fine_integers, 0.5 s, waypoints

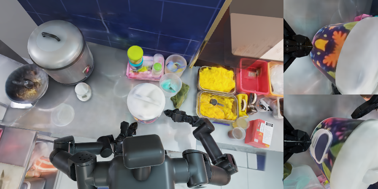R 374 -203 80, 40 62 -68, 91 -22 35, 0. L 289 29 78, 61 -42 -67, -38 -90 23, 0. Camera 67 3 1452, 31 -2 -95, -3 -100 1
37356,-20274,8024,-19999,-18257,-11525,0,28897,2912,7797,25557,-3826,10226,0

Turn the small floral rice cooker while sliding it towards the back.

40431,-21182,6518,-18135,-20260,-11544,0,27576,5,6866,25764,-1157,10076,0
